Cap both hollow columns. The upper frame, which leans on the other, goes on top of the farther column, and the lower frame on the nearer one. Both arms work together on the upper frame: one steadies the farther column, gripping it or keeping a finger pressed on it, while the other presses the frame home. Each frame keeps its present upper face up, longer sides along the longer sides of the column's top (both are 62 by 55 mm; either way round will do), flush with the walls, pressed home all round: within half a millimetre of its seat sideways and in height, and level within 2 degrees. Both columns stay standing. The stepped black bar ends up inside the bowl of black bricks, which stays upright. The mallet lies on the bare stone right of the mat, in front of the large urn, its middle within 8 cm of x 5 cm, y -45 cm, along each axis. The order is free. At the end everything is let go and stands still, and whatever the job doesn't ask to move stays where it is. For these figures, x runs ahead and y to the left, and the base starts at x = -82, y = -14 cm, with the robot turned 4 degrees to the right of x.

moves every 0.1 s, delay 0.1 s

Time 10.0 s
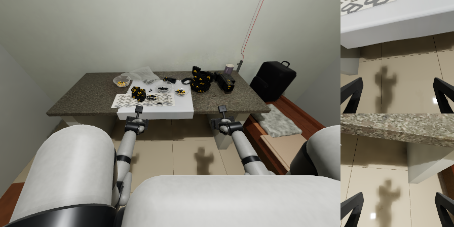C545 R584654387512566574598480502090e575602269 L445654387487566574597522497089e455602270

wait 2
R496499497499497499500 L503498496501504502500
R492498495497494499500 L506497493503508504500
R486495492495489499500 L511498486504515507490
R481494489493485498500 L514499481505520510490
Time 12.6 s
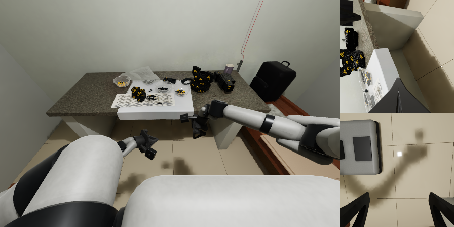C545 R533641353476597494502507600074e597563292 L483641344571553547464584460000e417576252

R499498500
R499498500
R499498500 L501500498
R498499500
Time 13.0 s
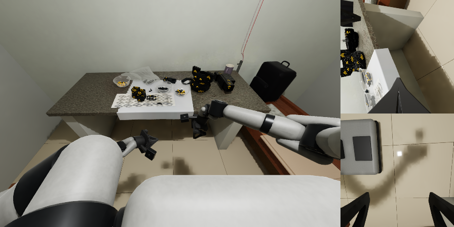C545 R533641353476597494502507600074e597563292 L483641344571552547464584460000e417576252

hold
hold
hold
B504503500
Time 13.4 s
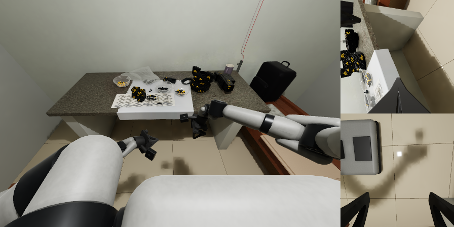C545 R532641353476597494501506600074e596563292 L483641343571552546464584461000e417576253

B509505500
B513508500
B516509501
B516510501
B516510501
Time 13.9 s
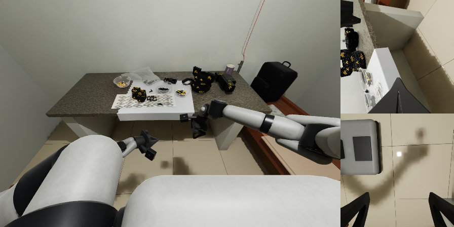C545 R532641353476597494501506600074e596563292 L483641343572552546464584461000e417576252

B516511500
B516511501
B516511501
B516511501
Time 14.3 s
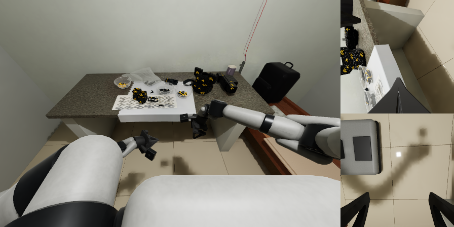C545 R533641353476597494501506600074e597563292 L483641343572552546464584461000e417576252

B516510500
B516510500
B516510501
B516511501
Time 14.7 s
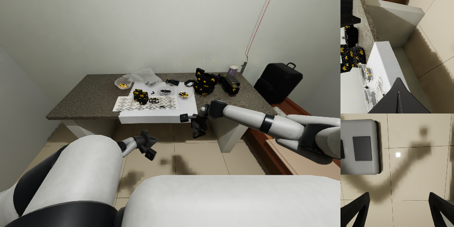C545 R533641353476597494501506600074e596563292 L483641343572552546464584461000e417576252

B517511501
B517511501
B517511501
B516511501
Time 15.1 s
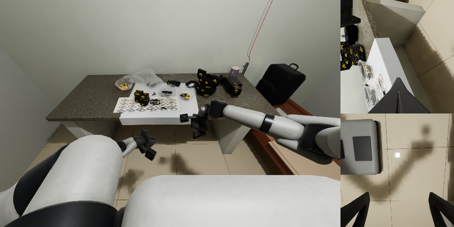C545 R533641353476597494501506600074e596563292 L483641343572552546464584461000e417576252

B516511501
B516510501
B516510501
B516510501
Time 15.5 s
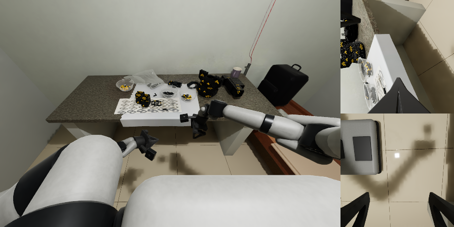C545 R533641353476597494501506600074e596563292 L483641343572552546464584461000e417576252

B516511500
B516511500
B517511501
B517510501
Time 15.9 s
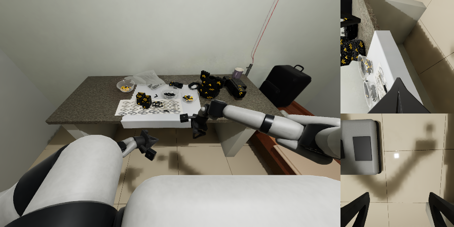C545 R533641353476597494501506600074e597563292 L483641343572552546464584461000e417576252

B517510501
B516510501
B516511501
B516511501
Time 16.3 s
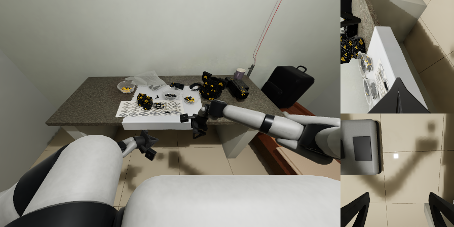C545 R533641353476597494501506600074e596563292 L483641343572552546464584461000e417576253

B516511501
B516511501
B516511500
B516510500
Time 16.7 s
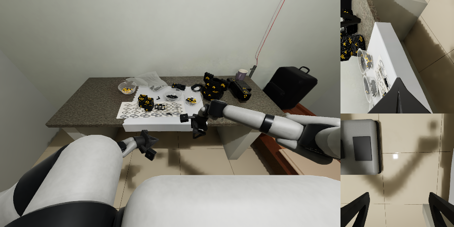C545 R533641353476597494501506600074e596563292 L483641343572552546464584461000e417576252

B516510501
B516510501
B516511501
B517511501
